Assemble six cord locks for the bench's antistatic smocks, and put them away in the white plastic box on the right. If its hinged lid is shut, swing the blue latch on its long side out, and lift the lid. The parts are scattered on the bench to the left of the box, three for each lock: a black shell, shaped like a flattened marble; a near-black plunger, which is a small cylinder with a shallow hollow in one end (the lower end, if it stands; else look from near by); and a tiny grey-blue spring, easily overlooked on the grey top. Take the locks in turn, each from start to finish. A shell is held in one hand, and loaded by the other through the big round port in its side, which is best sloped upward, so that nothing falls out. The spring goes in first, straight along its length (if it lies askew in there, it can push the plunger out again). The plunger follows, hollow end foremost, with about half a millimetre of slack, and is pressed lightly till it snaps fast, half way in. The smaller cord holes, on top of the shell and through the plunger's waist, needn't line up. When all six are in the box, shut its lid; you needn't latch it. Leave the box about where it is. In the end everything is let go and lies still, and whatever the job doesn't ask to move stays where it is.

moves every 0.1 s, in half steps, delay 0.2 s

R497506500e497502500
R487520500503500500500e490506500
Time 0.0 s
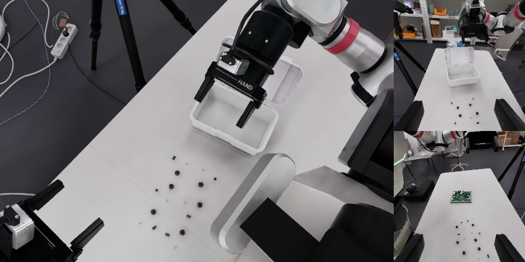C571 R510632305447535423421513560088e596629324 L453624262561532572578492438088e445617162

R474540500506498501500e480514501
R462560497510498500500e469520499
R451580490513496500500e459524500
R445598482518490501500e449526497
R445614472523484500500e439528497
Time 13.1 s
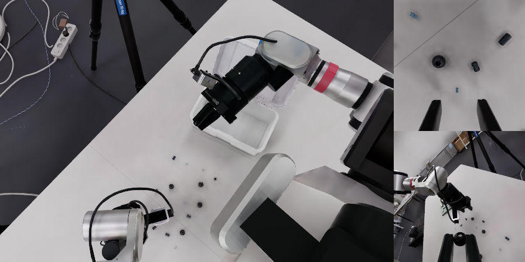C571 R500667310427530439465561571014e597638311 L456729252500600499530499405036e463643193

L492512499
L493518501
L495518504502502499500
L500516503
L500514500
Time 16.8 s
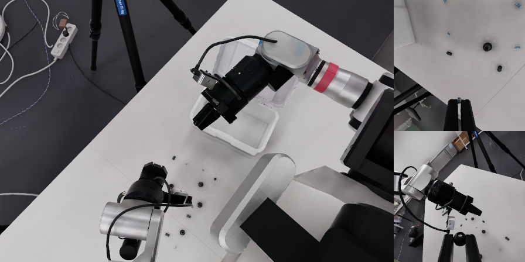C571 R500667310427530439465561571014e597638311 L471706291503582557461554425003e463644191

L557358565559536532500e518510491
L549368548554530529500e517508492
L540386532544522526500e513506494
L528414519533514520500e509504495
L517448509520508512500e508504497
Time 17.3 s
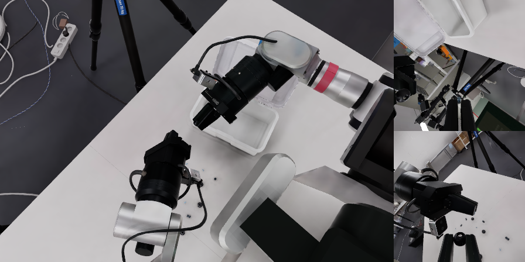C571 R500667310427530439465561571014e597638311 L486671309511544589425563478003e467646189

L504480502508502504500e503502498
L500494500
hold
hold
hold
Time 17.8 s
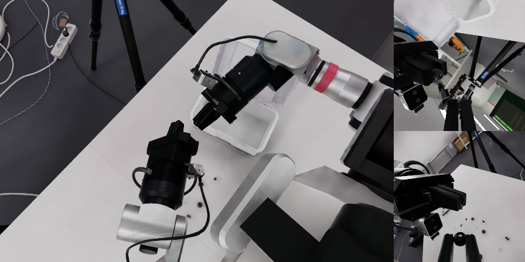C571 R500667310427530439465561571014e597638311 L489662311513534593420559490003e469647189

L509498505
L519496511
L527494514
L527496514
L528500513e542516515
L528504513e547518511
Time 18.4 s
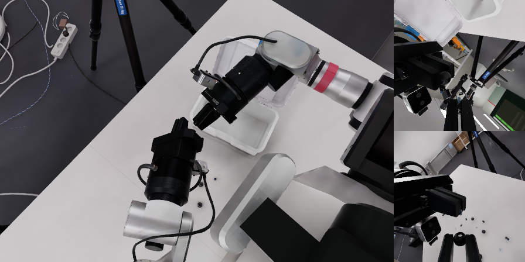C571 R500667310427530439465561571014e597638311 L493661313513533593420559490003e473648191

L521506507
L513506500
L508508497
L508506497
L506506498
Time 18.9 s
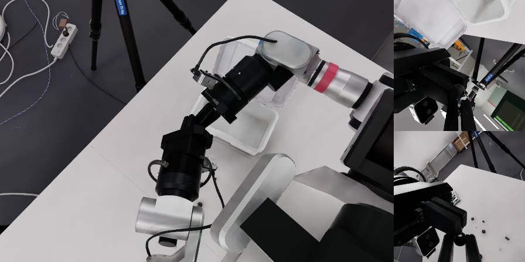C571 R500667310427530439465561571014e597638311 L497662314513534593420559490003e479651192

L507506499e520506497
L506504501e519506498
hold
L500500500500500500515
L500500500500500500515
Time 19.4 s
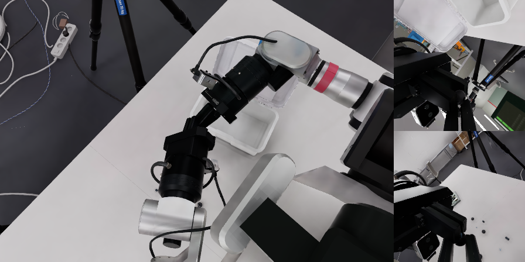C571 R500667310427530439465561571014e597638311 L498663314513533593420559490003e482651192

L500500500500500500509
hold
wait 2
L492492503
L488484507
L482484504
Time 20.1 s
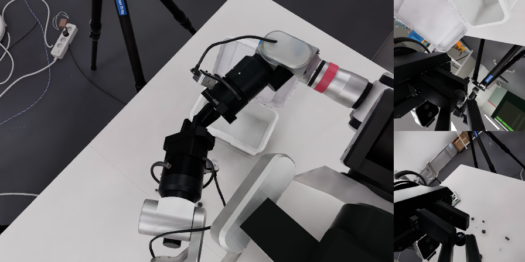C571 R500667310427530439465561571014e597638311 L498663314513534593420559490017e481651192

L483492498
L483496495
L486494496
L490494497
L490496497
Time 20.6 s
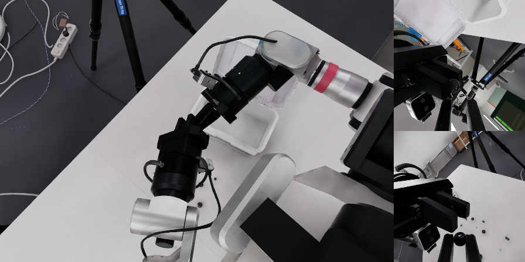C571 R500667310427530439465561571014e597638311 L494661314513534593420559490017e479650192

L491498495
L491498495
L492498496
L491500495
L491500495
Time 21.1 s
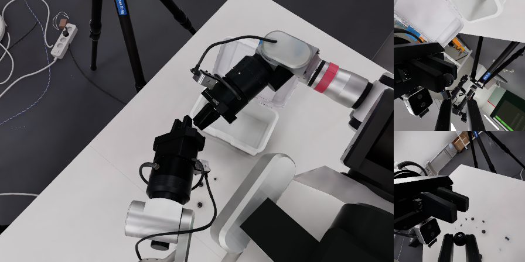C571 R500667310427530439465561571014e597638311 L492661313513534593420559490017e477650191

L492498496
L492498496
L491498495
L491498495
L492498496
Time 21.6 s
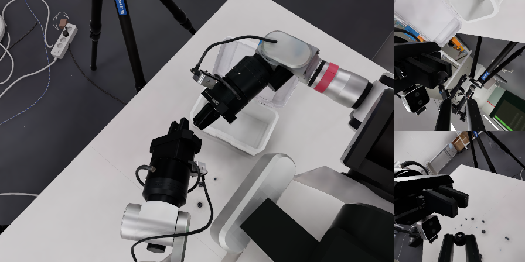C571 R500667310427530439465561571014e597638311 L490662312513534593420559489017e475649189

L492498496
L493498498
L496498498
hold
hold
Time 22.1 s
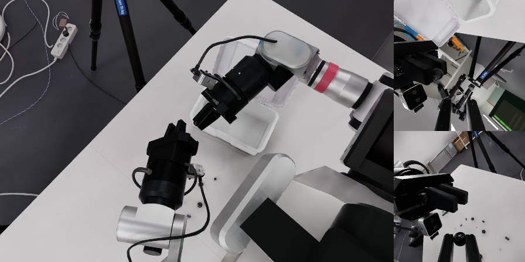C571 R500667310427530439465561571014e597638311 L489662311513534593420559489017e474649188

hold
L497502500500498500500e500500500
L495514497493496495500e500500500
L489532493486494488500e500500500
L484548490481490482500e503500500
L479560483477484477500e503500500
L477572477470478472500e502500499
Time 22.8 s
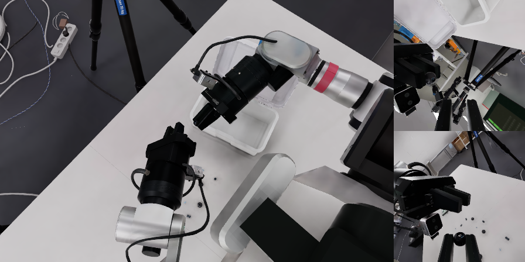C571 R500667310427530439465561571014e597638311 L487666310512539591424563483017e473649188

L474584470465474472500e501500502
L472588461462472469500e503500500
L470590455461468467500e503500500
L468594446460462465500e503500500
L470594437458456467500e503500500
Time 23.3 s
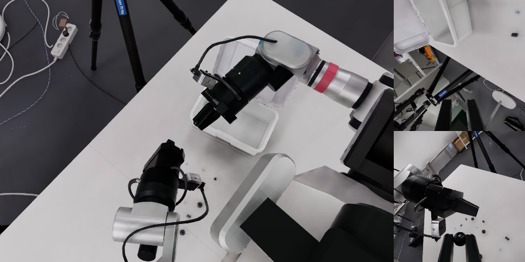C571 R500667310427530439465561571014e597638311 L479688301505565576454569445017e474649188

L471590428457454468500e503502500
L473586424458452472500e503502500
L475580417459450474500e503500500
L478572415459450477500e503500500
L480564414460448478500e503500500
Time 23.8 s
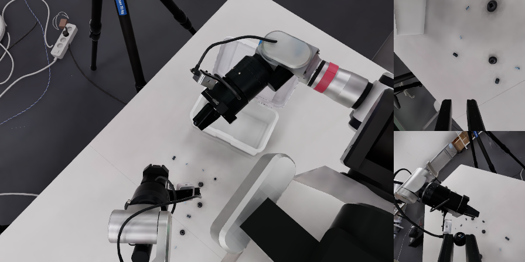C571 R500667310427530439465561571014e597638311 L472709284500586551498551414017e474649188

L485554417464450483500e503500500
L488546420464452487500e502500499
L490538423467456490500e503500500
L492530432472462494500e502500499
L494522441476466496500e502500499
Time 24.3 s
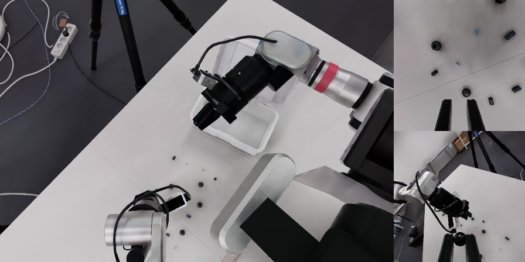C571 R500667310427530439465561571014e597638311 L468724262500598518545516412017e474649188

L496518450480472498500e502500499
L497512464486480498500e502500499
L498508478492490499500e502500499
L500504490e500500500
hold
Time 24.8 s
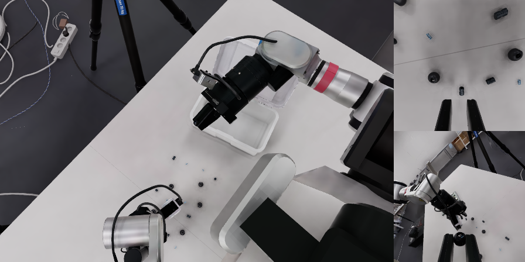C571 R500667310427530439465561571014e597638311 L467728250500600501565501424017e475649188

hold
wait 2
L500506497
L500510497
L499512498
L500510500e484494502
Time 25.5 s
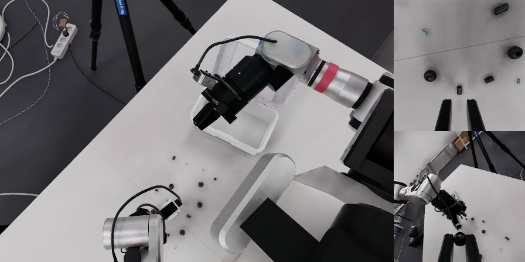C571 R500667310427530439465561571014e597638311 L467729249500600500566500425017e474649188

L501506502e481492502
L493506501
L496508501
L497508500
L498508501
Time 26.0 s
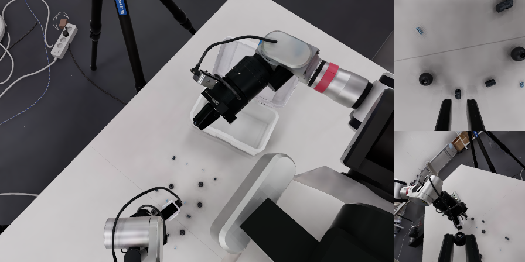C571 R500667310427530439465561571014e597638311 L467732248501600500567499426017e472648188

L498508501e485494504
L500506503e482492504
L494506502
L497508502
L497508502
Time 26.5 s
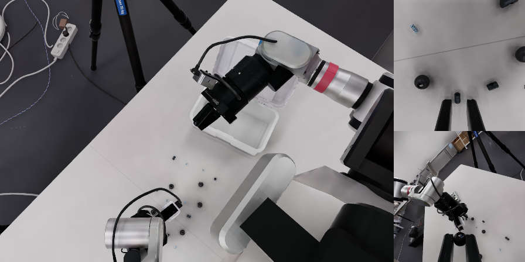C571 R500667310427530439465561571014e597638311 L467733248501600500566500425017e471647189

L499504506
L499502506
L501502504
L500500503500500500489e488494504
L501500504500500500489e488494504
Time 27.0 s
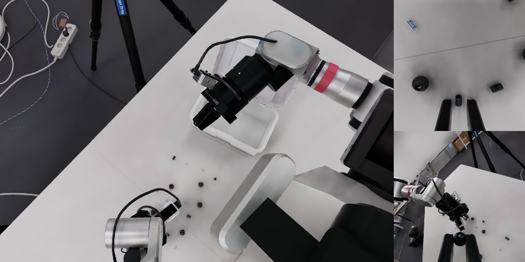C571 R500667310427530439465561571014e597638311 L466735248500600500567499426017e471647189

L497500502501502502495
hold
hold
hold
L500500500500500500507
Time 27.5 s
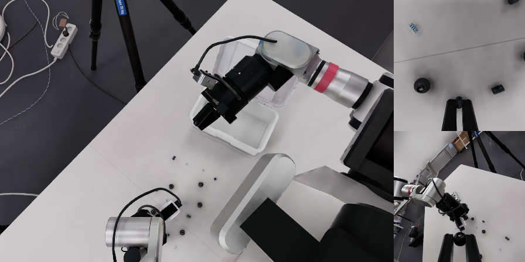C571 R500667310427530439465561571014e597638311 L466735249500600500566500425006e469647190

hold
hold
hold
L500488500500500500490
L499476498
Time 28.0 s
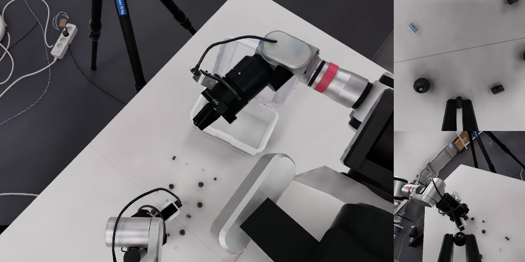C571 R500667310427530439465561571014e597638311 L466735249500600500566500425006e469647190

L499480498
L499480498
L502476499
L500480500e478488497
L499492498e480488501
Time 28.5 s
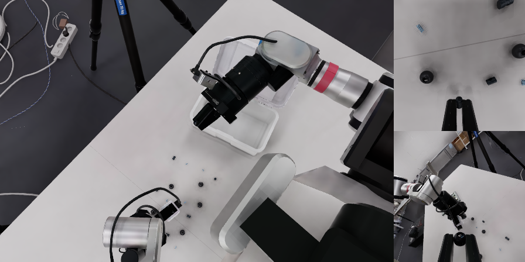C571 R500667310427530439465561571014e597638311 L466729249500600500566500425006e467646188

L496498501
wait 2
L499498506e501500502
L502496516504506499495e501500502
L505492529513516500495e500500500
L508486545518524501495e502500499
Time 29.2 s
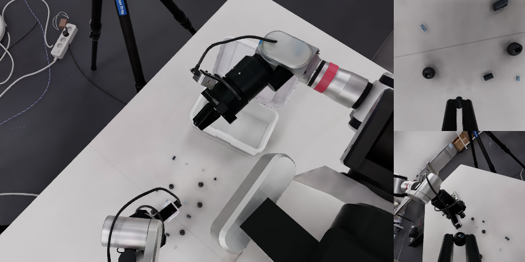C571 R500667310427530439465561571014e597638311 L466728249500600500566500425006e465645188

L509480554521530504495e503502500
L513474564527536504495e504502502
L516468574531542506495e503502500
L518460580533546510495e504502502
L522450585537548514495e506504501
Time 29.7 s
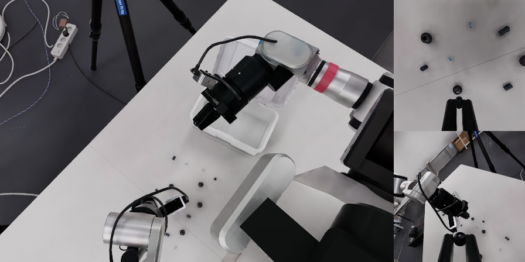C571 R500667310427530439465561571014e597638311 L468724262500598519543517411006e465645188

L524440588539550517495e506504501
L527432586542550520495e506502501
L527424586543550525495e506502501
L528418580542548528495e505504503
L530412576544546529495e505504503
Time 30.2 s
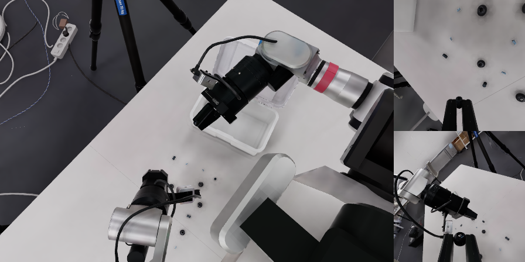C571 R500667310427530439465561571014e597638311 L474709284502586552496552415006e466645188

L531408568543544532495e506502501
L530406560542540533495e507502502
L529406553540534535495e505502503
L528410544539530533495e504502502
L527414534535526531495e504502502
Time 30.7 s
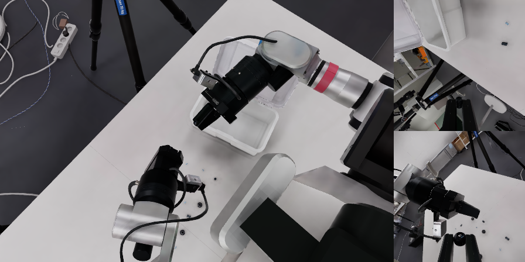C571 R500667310427530439465561571014e597638311 L481686303507561579448570451006e467646189

L522422528532520528495e506502501
L519432521527516524495e506502501
L516446513522514521495e503502500
L510458510517510515495e503502500
L507478505509504508495e503502500
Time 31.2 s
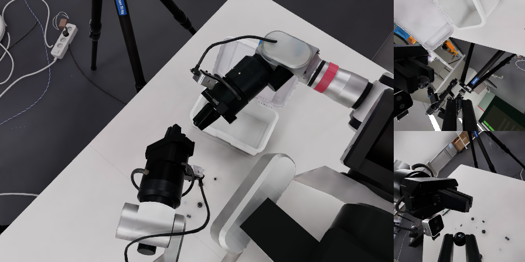C571 R500667310427530439465561571014e597638311 L487664311512537592422561486006e468646189

L502492503e503500500
hold
hold
hold
hold
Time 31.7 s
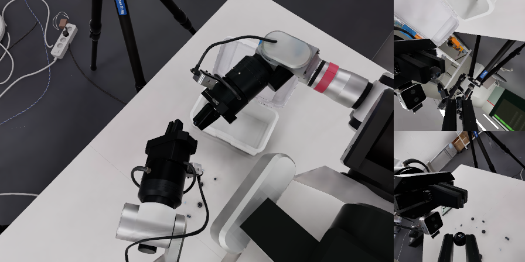C571 R500667310427530439465561571014e597638311 L488662311512534593420558489006e468646190

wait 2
L512498506490504490495
L522498511478510479495
L513494510484508487495
L509496511485506491495
L516500510479506483495
L513496510484506487495
L511500507487506490495
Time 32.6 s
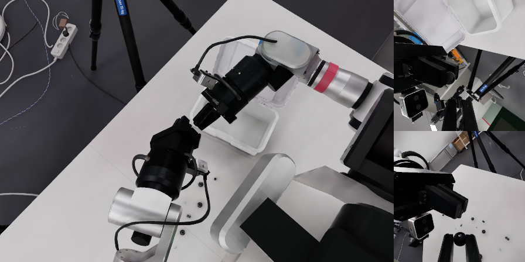C571 R500667310427530439465561571014e597638311 L493661313523545586427567485006e462643197

L511506504484506490495
L512506503486506488495
L514506504486506488495
L508504504489504493495
L504504499
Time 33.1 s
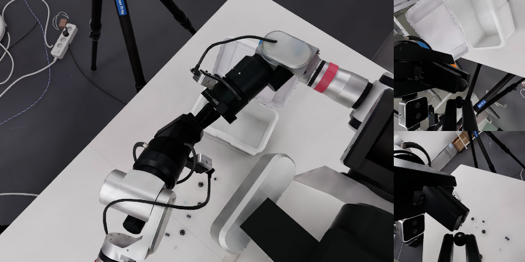C571 R500667310427530439465561571014e597638311 L497662315535553577435573478006e458639203

L505508496
L506510495
L506508495
L505506496
L506508498
